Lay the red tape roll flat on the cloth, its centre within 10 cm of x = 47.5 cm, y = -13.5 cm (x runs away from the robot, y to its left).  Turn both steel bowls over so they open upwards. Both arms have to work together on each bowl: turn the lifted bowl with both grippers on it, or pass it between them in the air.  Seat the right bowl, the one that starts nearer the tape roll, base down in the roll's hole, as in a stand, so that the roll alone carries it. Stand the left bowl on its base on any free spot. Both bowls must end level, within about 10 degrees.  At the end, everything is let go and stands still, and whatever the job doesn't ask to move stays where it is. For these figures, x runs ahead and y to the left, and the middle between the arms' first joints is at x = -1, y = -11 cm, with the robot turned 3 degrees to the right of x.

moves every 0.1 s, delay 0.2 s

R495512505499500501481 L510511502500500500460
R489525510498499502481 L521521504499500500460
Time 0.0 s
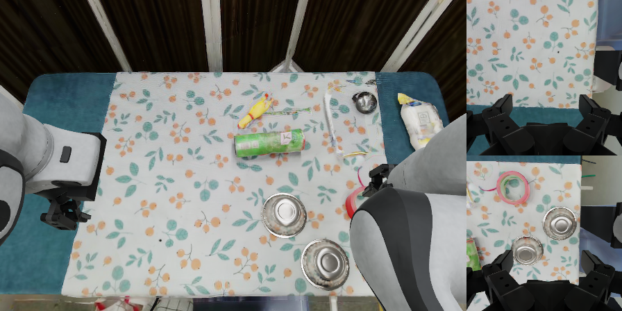C567 R562642282501600498495498400085e553553167 L434635292501600504497504400085e429554171

R485534515497499502484 L528529506499499500463
R490522511498500501493 L518519505500499500472
R491517510499500501500 L516516504501500500481
R489520510498499502500 L520520503500500500490
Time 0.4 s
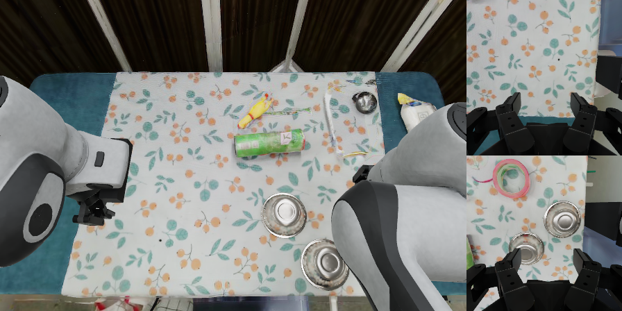C567 R558652285499600494496494400066e554550175 L442643293501600503497503400060e429553175

R486532513497499502500 L528528505
R491524511 L519520505
R491518511499499502500 L517516505
R488520510498499503500 L520519504500499500500
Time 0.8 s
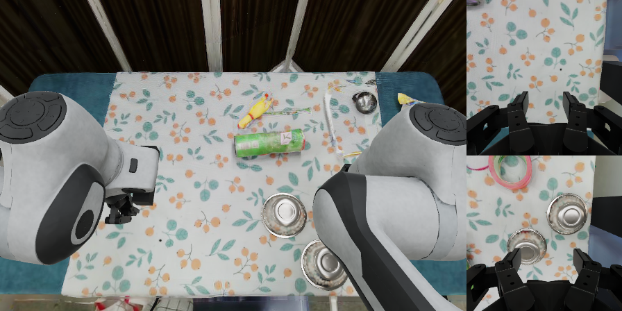C567 R554662289497600491497491400066e555547186 L450652294501600503497503400045e430550181

R485531514497499503500 L528528505
R491524512 L519520505
R491518511499499501500 L516516504499499500500
R489520510498499502500 L520519504
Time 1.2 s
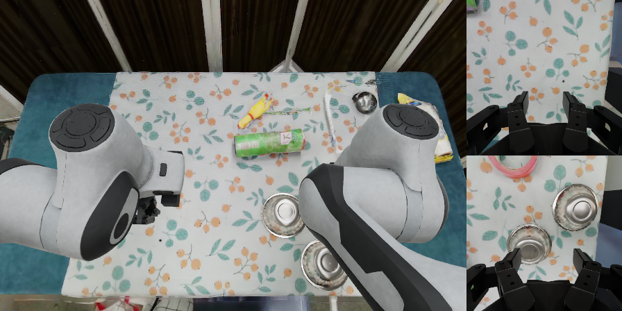C567 R550671293495599489499489401066e555546199 L458660296500600502497502400045e431548190

R485531513497499502500 L528528506
R490524511 L520520505
R491519511499499502500 L516515505
R489520510498500503500 L520518505
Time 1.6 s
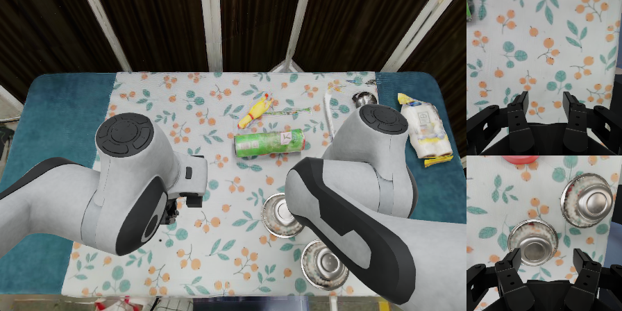C567 R546680297493599486500486401066e555547210 L466668297500600501498501400045e434546199

R486530513497499503500 L527527505499499500500
R490524511 L519521505
R495507506 L512512505
R499497501 L511510504
